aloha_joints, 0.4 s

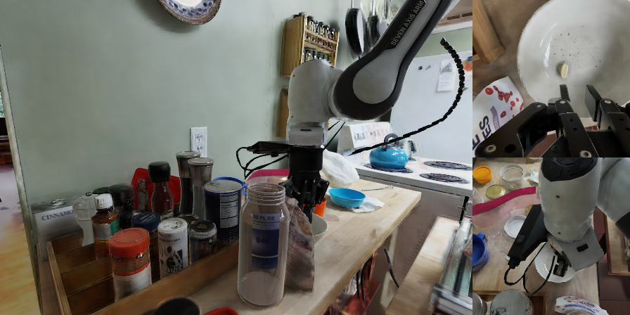R joints 15 3 27 -145 8 148 -130, 323 319 75, -9 6 -99, -27 -96 -4, 23. Camera 64 763 315, 73 -65 -20, -67 -75 2
[0.262, 0.054, 0.479, -2.538, 0.148, 2.580, -2.261, 0.27]

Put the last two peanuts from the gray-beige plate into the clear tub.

[0.268, 0.059, 0.479, -2.556, 0.109, 2.636, -2.219, 0.27]
